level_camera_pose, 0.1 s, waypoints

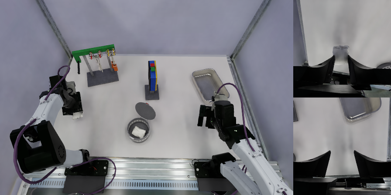R 301 751 329, 5 71 71, 100 0 -8, 84. L -375 767 381, -10 93 35, 97 1 24, 43. Camera 854, -1 85 52, 100 1 0
R575688332505571571600500492084 L406692345490593535597501524043

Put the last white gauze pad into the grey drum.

R575688332505571571600501492084 L429688338514593533593499463036
